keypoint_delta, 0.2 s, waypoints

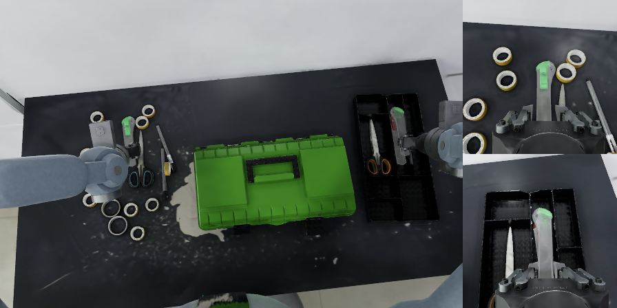R 454 968 339, 1 94 35, 100 0 -4, 24. L -278 993 334, -8 88 46, 99 0 17, 37. Camera 1014, 0 95 30, 100 0 0

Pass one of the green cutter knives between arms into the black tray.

R500513500523499499476499501 L500508504495500501504500502
